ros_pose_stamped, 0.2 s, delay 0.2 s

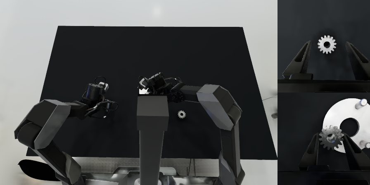R 360 6 60, 32 40 -86, 78 -63 -1, 42. L 331 222 53, 48 -16 -86, -32 -95 0, 63. Camera 19 33 923, 39 2 -92, 2 -100 -2
right_pose: {position: {x: 0.3597, y: 0.0062, z: 0.0605}, orientation: {x: -0.871, y: -0.415, z: -0.237, w: 0.118}}
right_gripper: {position: 0.0422}
left_pose: {position: {x: 0.3313, y: 0.2221, z: 0.0528}, orientation: {x: 0.952, y: -0.157, z: 0.257, w: 0.044}}
left_gripper: {position: 0.0633}

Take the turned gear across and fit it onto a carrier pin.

right_pose: {position: {x: 0.3586, y: 0.0063, z: 0.0487}, orientation: {x: -0.871, y: -0.416, z: -0.233, w: 0.117}}
right_gripper: {position: 0.0280}
left_pose: {position: {x: 0.3295, y: 0.2232, z: 0.0386}, orientation: {x: 0.953, y: -0.156, z: 0.256, w: 0.044}}
left_gripper: {position: 0.0627}
